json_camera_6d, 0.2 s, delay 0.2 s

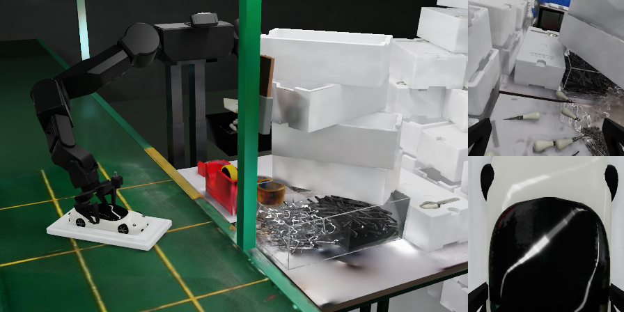R -375 174 1686, 36 91 21, -31 33 -89, 84. L 334 -158 2037, 39 55 -74, -87 -3 -48, 99. Camera 793, 0 -94 -35
{"right": {"position": [-0.375, 0.174, 1.686], "rotation": [0.881, -0.250, -0.402, -0.312, 0.332, -0.890], "gripper": 0.084}, "left": {"position": [0.334, -0.158, 2.037], "rotation": [0.285, -0.836, -0.469, -0.875, -0.027, -0.483], "gripper": 0.099}}

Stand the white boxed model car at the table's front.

{"right": {"position": [-0.374, 0.156, 1.680], "rotation": [0.880, -0.252, -0.404, -0.314, 0.330, -0.890], "gripper": 0.067}, "left": {"position": [0.333, -0.157, 2.038], "rotation": [0.286, -0.835, -0.470, -0.875, -0.027, -0.484], "gripper": 0.099}}
